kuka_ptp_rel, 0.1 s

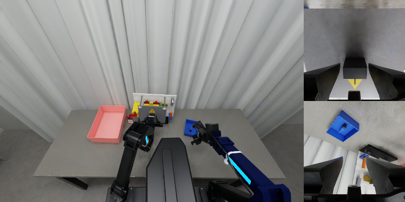R joints 4 64 40 -25 0 -22, 310 -223 243, 62 9 -78, -36 91 -19, 44. L joints -26 131 48 86 -20 1, 487 79 209, 99 -10 1, 10 99 0, 56. Camera -105 74 996, 70 1 -72, -1 -100 -1

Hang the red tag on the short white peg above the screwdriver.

R: GRIP(45.2)
L: PTP_REL {A1 -0.09, A2 -0.20, A3 -0.12, A4 0.00, A5 -0.08, A6 0.00}
L: GRIP(57.3)
